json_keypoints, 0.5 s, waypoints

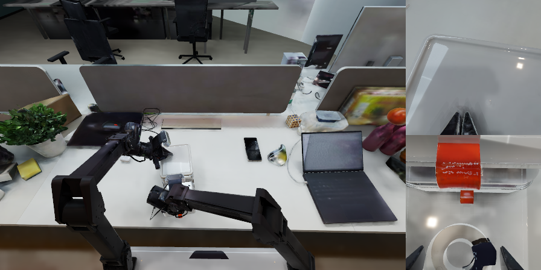R 223 132 77, 47 8 -88, 17 -99 0, 63. L 389 182 168, 28 -74 -61, -94 -35 -1, 0. Camera -95 22 819, 68 2 -73, 2 -100 -1
{"right": {"points": [165.6, 122.7, 182.5, 215.6, 172.8, 77.1, 229.5, 91.1, 77.4]}, "left": {"points": [354.6, 269.9, 241.7, 379.3, 178.1, 167.8, 398.1, 185.1, 168.0]}}

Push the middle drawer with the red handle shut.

{"right": {"points": [166.7, 123.3, 182.7, 218.0, 172.5, 77.4, 232.1, 90.4, 78.9]}, "left": {"points": [353.9, 270.6, 234.5, 376.7, 180.9, 157.4, 395.4, 188.1, 157.1]}}
